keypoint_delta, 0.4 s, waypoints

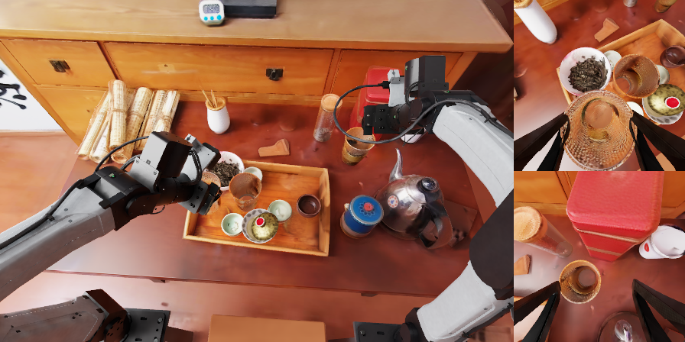R 311 541 479, 0 81 59, 100 -1 0, 89. L -124 560 311, 33 80 50, 83 0 -56, 73. Camera 709, -1 85 53, 100 1 0

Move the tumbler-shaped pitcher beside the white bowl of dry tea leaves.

R500500500495500500504500500 L499506498498500500508500496
